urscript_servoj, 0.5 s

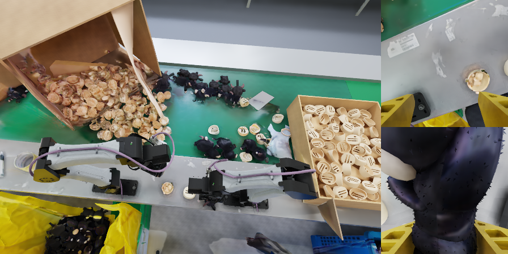R joints 91 71 33 -53 -1 91, -4 -137 30, -1 -1 -100, 0 -100 1, 46. L joints -76 67 59 -75 -10 -55, 74 117 152, 19 -7 -98, -34 -94 0, 64. Camera -164 -44 939, 48 3 -88, 9 -100 2
servoj([1.5839, 1.2355, 0.5844, -0.9290, -0.0101, 1.5864]) # right
rq_move(131) # right
servoj([-1.3280, 1.1665, 1.0215, -1.3104, -0.1719, -0.9683]) # left
rq_move(82) # left

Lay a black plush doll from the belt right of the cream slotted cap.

servoj([1.5839, 1.2406, 0.5837, -0.9259, -0.0099, 1.5864]) # right
rq_move(72) # right
rq_move(79) # left
